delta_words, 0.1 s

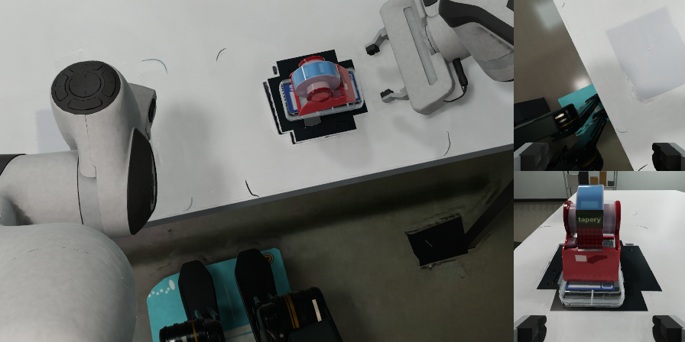R 204 1123 616, -77 61 -18, -22 0 97, 77. L -173 969 360, -1 100 0, 22 0 98, 76. Camera 1157, 0 93 37, 100 0 0

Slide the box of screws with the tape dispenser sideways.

R right 21 up 32 near 10 tipaway 1 tipright 6 open 1 L up 1 away 3 tipaway 0 open 2
